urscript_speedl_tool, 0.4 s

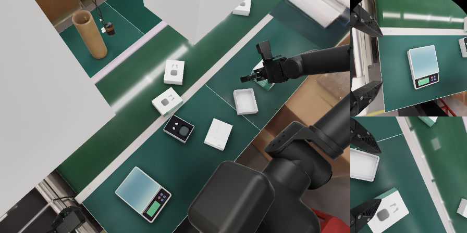R 376 957 563, -12 91 40, 94 -2 34, 108. L -317 915 -78, 28 93 25, 65 0 -76, 108. Camera 1075, 0 94 34, 100 0 0

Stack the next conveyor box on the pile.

speedl(in_tool([0.022, -0.266, 0.016, -0.33, -0.16, 0.75]), a=5) # right
rq_move(0) # right
speedl(in_tool([0.000, 0.000, 0.000, 0.00, 0.00, 0.00]), a=5) # left
rq_move(0) # left
